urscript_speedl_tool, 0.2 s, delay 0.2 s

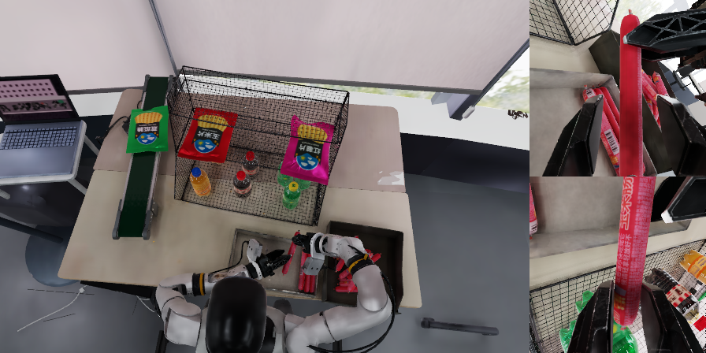R 111 1000 268, -54 77 35, -82 -57 -2, 16. L 73 1016 226, 87 14 47, 40 -75 -52, 38. Camera 1113, 1 90 44, 100 -1 0

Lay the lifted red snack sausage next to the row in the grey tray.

speedl(in_tool([0.000, 0.000, 0.000, 0.00, 0.00, 0.00]), a=5) # right
rq_move(253) # right
speedl(in_tool([0.001, -0.004, 0.025, 0.00, -0.01, -0.01]), a=5) # left
rq_move(228) # left
